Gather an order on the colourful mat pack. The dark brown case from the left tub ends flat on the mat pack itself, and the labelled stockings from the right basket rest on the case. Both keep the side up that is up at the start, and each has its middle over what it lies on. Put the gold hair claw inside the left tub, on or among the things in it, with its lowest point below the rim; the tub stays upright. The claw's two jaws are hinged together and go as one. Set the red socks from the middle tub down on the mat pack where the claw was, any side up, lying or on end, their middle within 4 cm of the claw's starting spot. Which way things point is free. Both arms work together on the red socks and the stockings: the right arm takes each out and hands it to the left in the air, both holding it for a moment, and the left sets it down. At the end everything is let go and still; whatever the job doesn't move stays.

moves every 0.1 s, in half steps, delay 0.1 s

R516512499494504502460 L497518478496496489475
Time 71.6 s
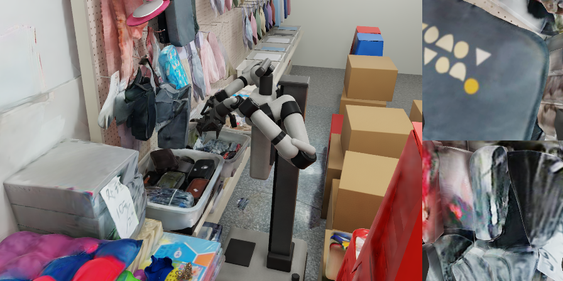C526 R497740754497600501404497529090e567653789 L491668641425561524506543410089e590684596

R529520498489506504460 L492536454495492476475
R537526497487506504460 L489550436494488468486
R529520499489506505470 L490552438494488468500e508436491
R521514500491506505486e519474492 L493544450494490475500e506442492
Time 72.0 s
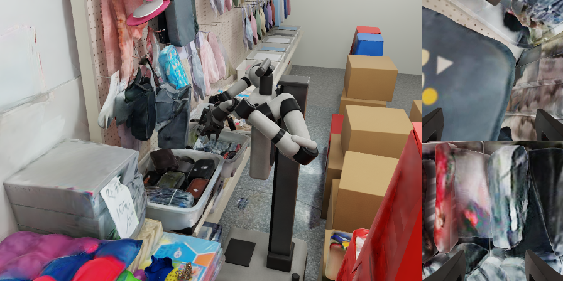C526 R503745754497600494406499534035e572652790 L489675633433572518517539409063e591678595

R521514500491504505500e516472491 L491546449494490473500
R518512503492504507500 L487550445494490473500
R509508503492504507500 L488546447494488475500
R523516499490506503500 L488548454494488475500
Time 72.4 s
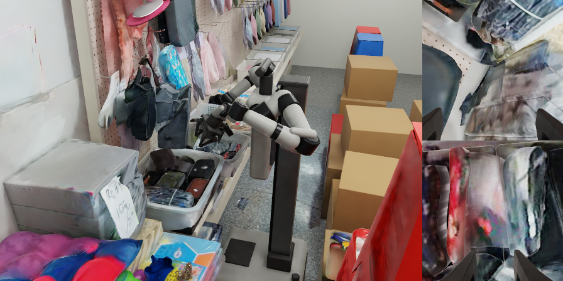C526 R508748753494599488407499537025e576649788 L487682622445583510529531410063e590667593

R528520496490506503500 L484552448494484473500
R529520498490506503500e514482491 L484550446494482475500
R525518499490506503500e512482490 L482550449495482476500
R514512504492506507500 L478552448497480478500
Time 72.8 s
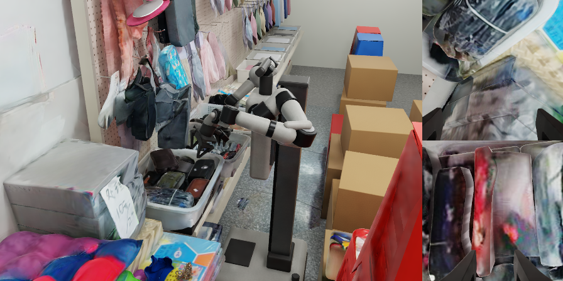C526 R516753752494598481409503542025e579647788 L484691613458591503542522412063e585658591

R504506501493504511500 L478552448497480478500
R511506501495502504500 L478550448499478482500
R508504500 L476552449499478484500
L477556446499476482500
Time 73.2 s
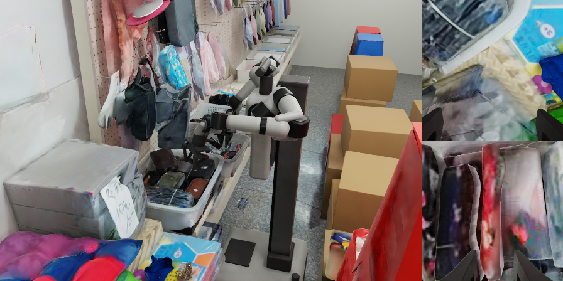C526 R517754752490597477410501543025e581646787 L479701603470595497556515419063e578648590

R496498501 L486536467498484488500
R496498501 L488534468500484492500
L484546461501480491500e456456505
Re492490494 L483560445498474488500e437448507
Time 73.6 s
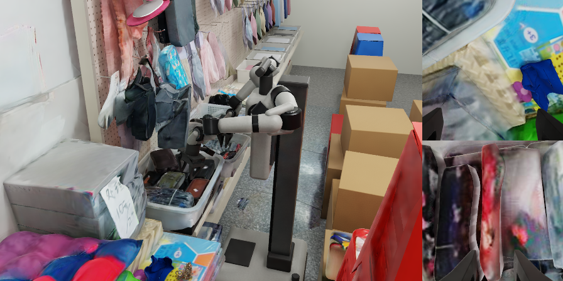C526 R517754752490597477410501543025e581646787 L476708596478597493566510426063e571641590

Re492488494 L490544461499482490500
R487492500 L500550458499482490500
R478490496502498506500 L495552449498478492500
R489496493 L491560444498474492500
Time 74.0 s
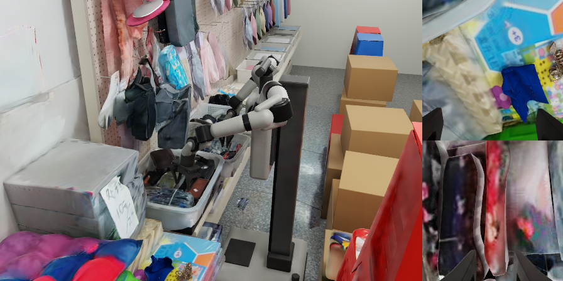C526 R519755753492597477410503544025e581644786 L473716588484598490576506435063e562634591

R492496494 L497546463500482494500
R493496496 L498544461499482496500
R493496496 L498550453497478497500
R493496496 L503562441494474495500
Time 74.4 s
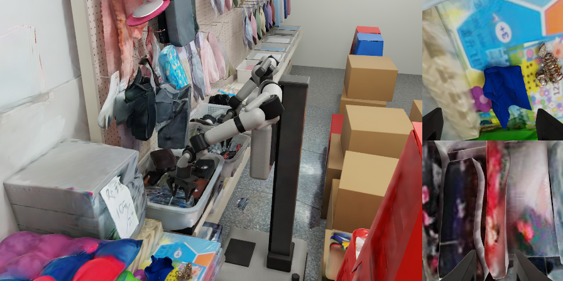C526 R519755753492597477410503544025e580644786 L471725580488598488584503446063e553632591

R493496498 L507546460496484495500
R493496496 L507546462497484497500
R495498497 L507552454496480499500
R495498497 L513562441491476499500
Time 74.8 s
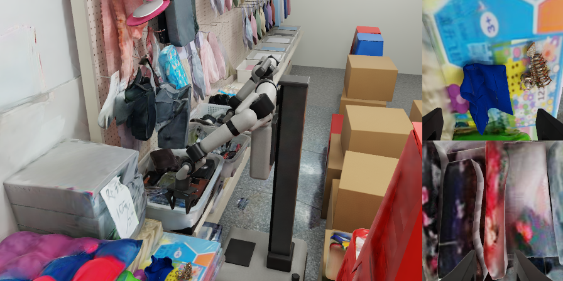C526 R519755753491597477410502544025e580644786 L471734572491598484590501457063e544632592

R495498497e493492496 L515548460493484498500
R495498497e493490496 L514546462494484500500
R494496500 L513552454492480502500
R491496499 L521558445490478501500
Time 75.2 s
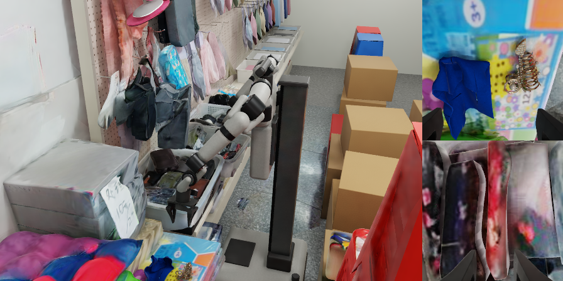C526 R518755752491597477410502544025e580643785 L472744564493598480595501468063e537634593

R493498498 L519546461493484498500e472522496
R495500497 L515536468494488500500
R495500497 L515532466494488502500
R496500499 L527536467493486498500
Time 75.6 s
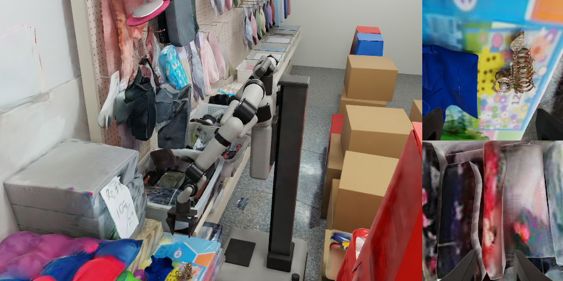C526 R518754753491597477410502544025e579643785 L473751558493597475597501477063e530637593

L520528469493488498500
L509522481496492501500
L507518483496494501500
L507512481496494501500
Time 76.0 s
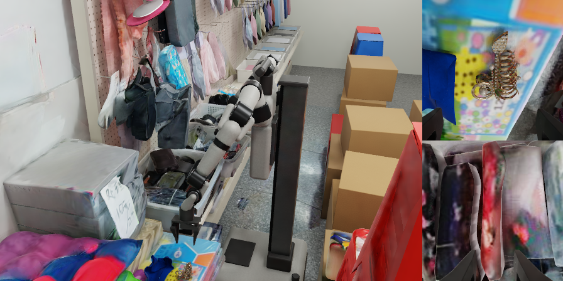C526 R518755752490597477410502543025e579643785 L477757554496596472599499484063e527640593

L504510484496494501500
L502510485496494501500
L502510487
L502508487497496503500
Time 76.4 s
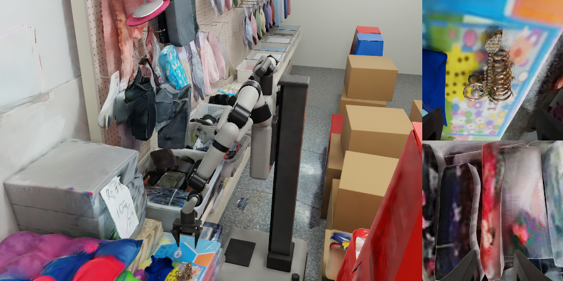C526 R517755752490597477410501543025e579643785 L478759552497596471599499486063e526642593

L502506487
L501502489
L498500492
L498498492
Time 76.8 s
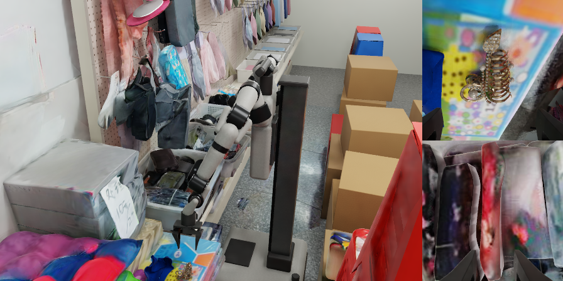C526 R517754752490597477410501543025e579644786 L478760551496595470599500487063e524643593

L498500492
L498500492
L498500494
L498498494
L500498494
L500498494
L498498494
L498498494
L498498494
L500498494
R498524492500502500500 L501526483498494501500
R497550484 L504556474498490501500
R504552480499502498500 L510558478499492498500
R503552482 L514564485501496496494
R496558487 L506564477500496500494
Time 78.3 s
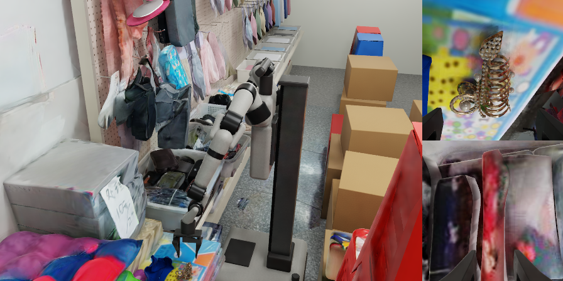C526 R517762750489597477410501544025e574649787 L478768547497595469600501493063e518650594

R499548490499502498500 L506556486502498499494
R504538486 L511550496
R500534492 L503540491
R498524494500500500494 L501524491500500500494
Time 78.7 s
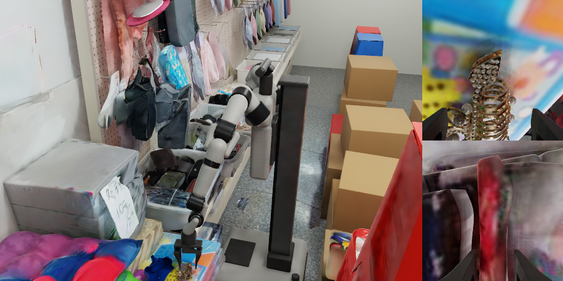C526 R516770748489597477411501545025e569655788 L478778543498595469600501494057e513659595

R503510495499500498494 L506514500499500498494
R501502502502500499489 L502504501500500500489
R501502502500500500490 L501502502500500500489
R501502502500500500491 L501502502500500500489
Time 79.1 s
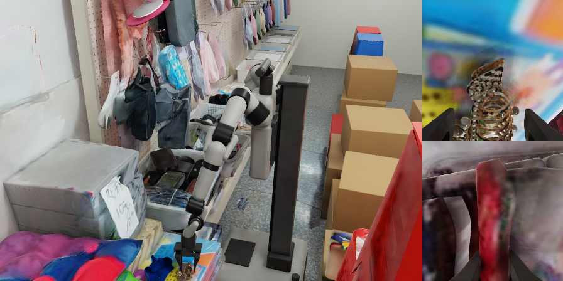C526 R516772747489597476411501545015e567658788 L478780543498595469600500494044e512662595

R501502502502500499493 L500500500500500500489
R503502503501500498495 L500500500500500500489
R501500502500500500495 L500502500500500500489
R501500502500500500504 L502502499500500500489
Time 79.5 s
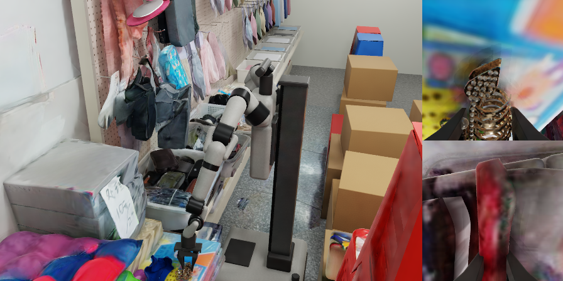C526 R516772747489597476411501545013e567658788 L478780543498595469600500494030e512662595

L501502502500500500494
R501502504 L501502502500500500494
R503478503 L502478499500500500494
R502454501 L504456499500500500505
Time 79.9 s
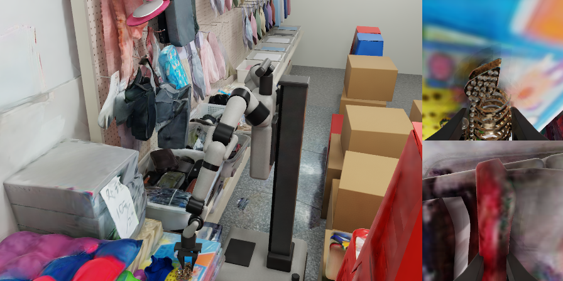C526 R516772747489597476411501545013e568657788 L479780543498595470600500494030e513660595

R503428503 L505430496
R506418505 L503410482
R509448508 L504438484
R506482506 L501474489
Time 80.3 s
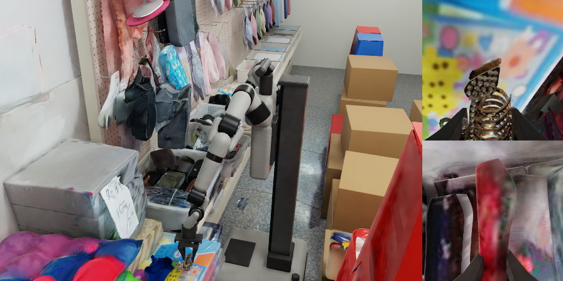C526 R514759747487596476410499545013e573649787 L479769544497596470600501493030e517652594

R511504503 L505498496
R513504502 L508502500
R513504502 L508502498
R513504500 L508502498
R511504501 L508502498
R511504501 L508502498
R511504501 L508502498
R511504501 L506500498
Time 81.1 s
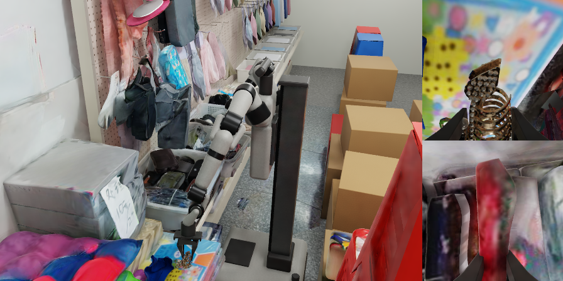C526 R514757747487596477410498544013e574647787 L479766543497595470600502494030e519649593

R511504501
R509504501
R507502502
R504502501
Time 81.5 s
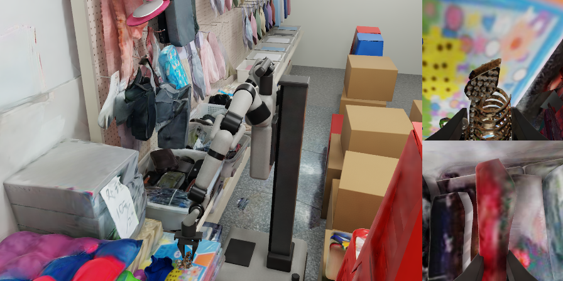C526 R514757747488596476410500545013e574647787 L479766543497595470600501494030e519649593

R504502501
R504502501
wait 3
R500470500 L498490520504506499500
R500440500 L495480537505514496500
R494438500 L490478535504512499500
R484440496502492508500 L485468534504514501500
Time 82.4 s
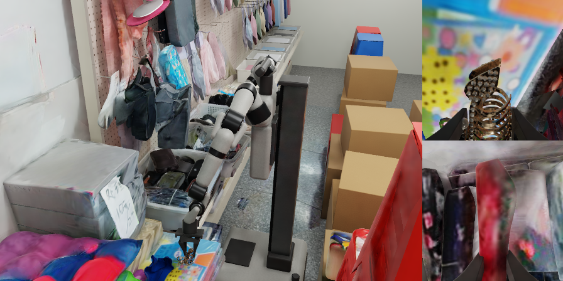C526 R516752747489597476411501545013e578644786 L480766548499596471599498488030e521647593

R482434489501482510500 L493466544506518498500
R474426485500478515500 L490462549508518498500
R468424478501472518500 L485454561510524499500
R467424473500466521500 L486448571510530497500
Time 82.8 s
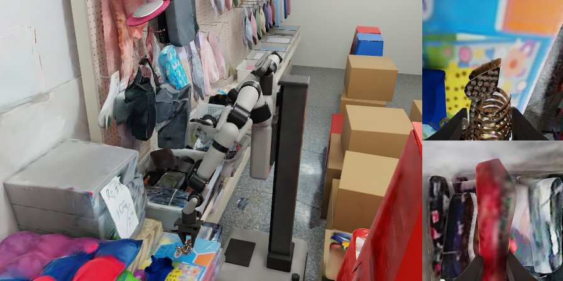C526 R513740745487596475407497535013e584638783 L479760556498597474597496476030e527641593

R466430464500462521500e519470480 L492442576510530497500
R469442468500464521500e511474482 L489438574508530498500
R471458467501464518500 L494442569506530500500
R474472464501464518500 L497448564504528501500
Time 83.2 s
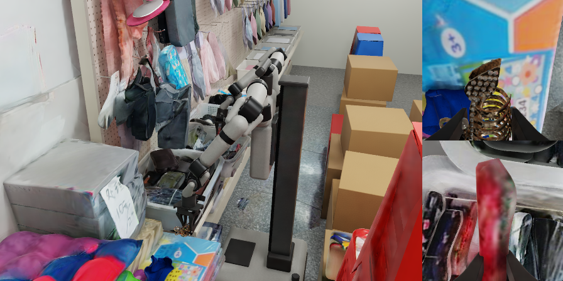C526 R509728738482593469402485513013e588633779 L478749571496598480589494455030e537635592

R485486471500472513500 L500462548504520499500
R487496471500474513500 L501466552502520499500
R486504467500472513500 L504464560502522499500
R487504464498474513500e466494500 L502468560502522499500
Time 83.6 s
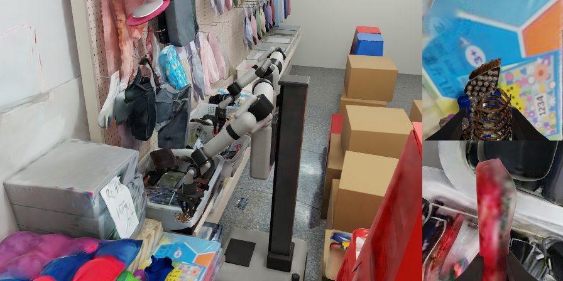C526 R506726732480592466403477494013e586633780 L479742582495598481581493441030e546633591

R491510463498472513500e462496499 L499470557501522502500
R488512462498470515500 L505474563501522502500
R486508460498472515500 L507478563502520499500
R494514460497472511500 L504482561501520502500
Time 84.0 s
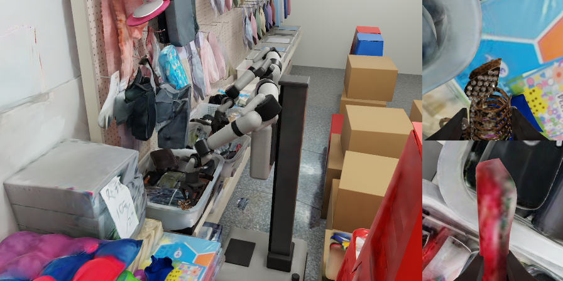C526 R505729726480590461407470478013e579633780 L480737594492598482571493430030e552632591

R495516457496470514500 L503484566499524502500
R497516461495474512500 L505488563501520502500
R501512462495474512500 L502492560501520502500
R502508460496470514500 L502496566499522504500
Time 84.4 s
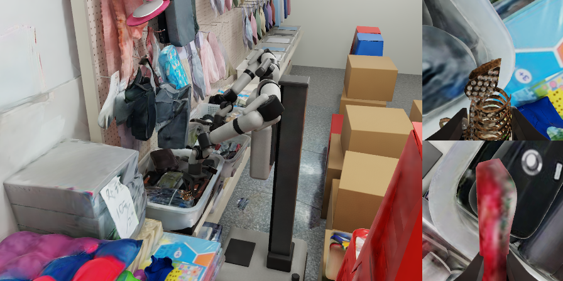C526 R504732719480588456415462463013e572635782 L481735606489598483560493421030e554633591

R501506462495472512500 L502498566499520504500
R501502462495474512500 L497498566499520504500
R501498462494472514500e467500495 L497502566499522504500
R500494465493474512500e469498493 L501504565501520504500
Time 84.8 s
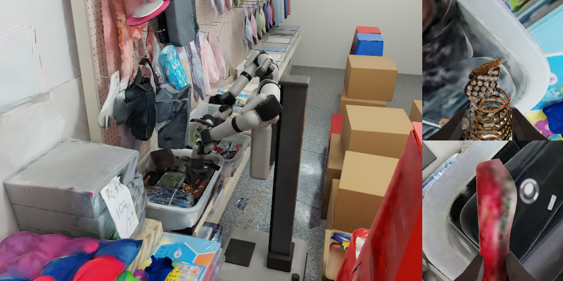C526 R505734713482585450426455450013e567637782 L482735619484597484549494413030e552632591

R501492468498472513500 L500508567504520505500
R498486465496470516500 L499512571504522505500
R498484467496472514500 L502514568503522503500
R497484470496474514500 L504518568503524503500e456508499
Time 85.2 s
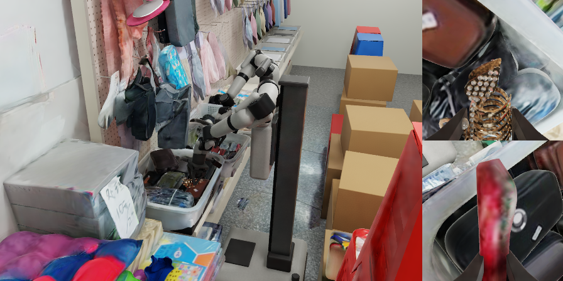C526 R507733707486583445439449439013e562637781 L481736631478597487537496407030e545632592

R494482468495472516500 L503520570504524507500e450514501
R496484468494472514500 L509522562503518503500
R498486467496470516500 L515536556502518501500
R501488462495466516500 L502536568504522505500
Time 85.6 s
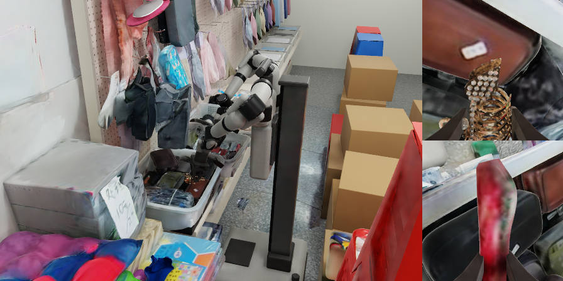C526 R507731702489580441454443431013e559638780 L482740643473596491524498403030e536633593

R501488468495474512500 L506528553504516501500
R499492469495472512500 L509538531503508497500
R503498463495464516500 L502546514
R503500455493460517500 L503550510
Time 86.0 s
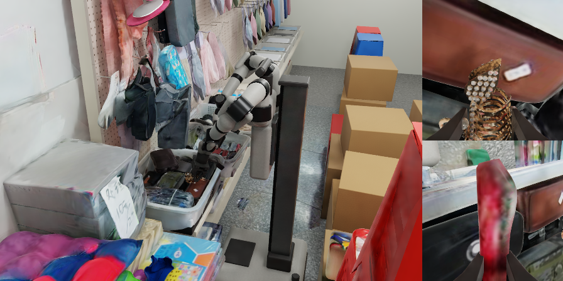C526 R507731697494578438473439425013e554639779 L482746652470595495516500401030e526636596

R509504453492460515500 L503542503
R505502467495474510500 L499522504500502500523e487520498
R501498483497488505500 L498508501501502502523e498512494
R500494492 L499502498502500499516
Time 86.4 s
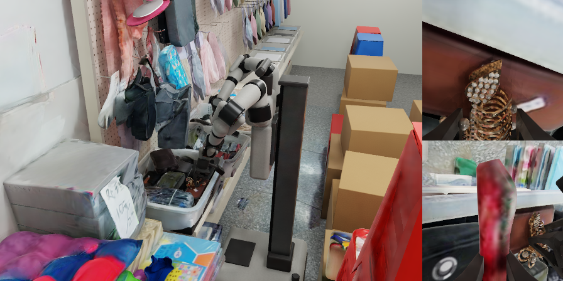C526 R508732691500576435493436424013e547642778 L482752653470595496514500401043e520640597

R498494494 L506502498
R498494494
R498494494
R498494494
R498494494 L502476499
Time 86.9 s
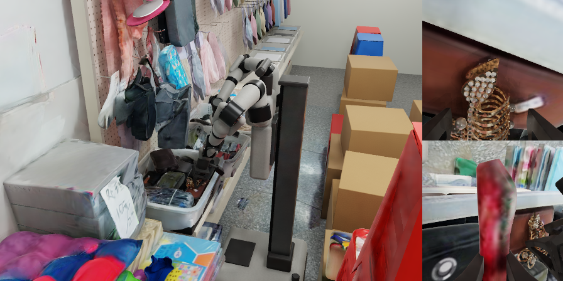C526 R508732691500576436493436424013e546642778 L482753652470595496515500401051e521640597

R498494494 L504458499
R499496496 L498458501
L495466497
L498468499
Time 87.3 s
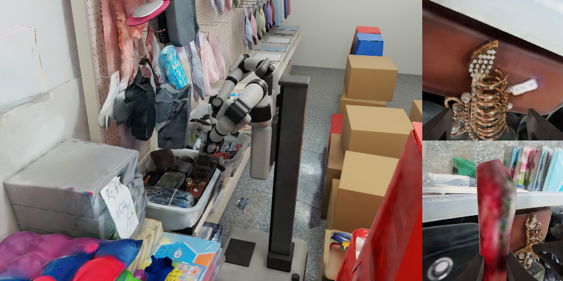C526 R508732691500576435494435424013e546642778 L484747652471596497514501401051e526637595

L498468501
L498474499
L498478499
L498480499
